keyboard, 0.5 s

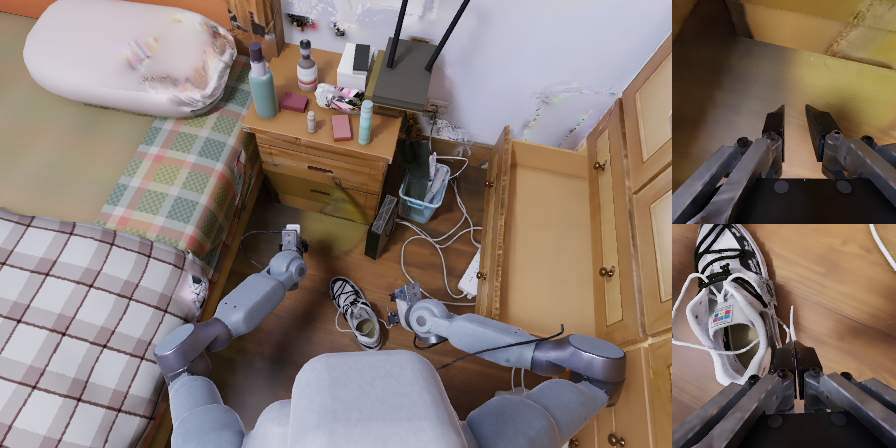R 190 1307 358, -17 95 27, 96 11 24, 3. L -124 1297 627, 0 74 67, 100 0 1, 20. Camera 1448, 1 88 47, 100 -1 0

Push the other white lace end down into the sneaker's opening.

R> a45 f1 s29 k9 q17 l2 x3
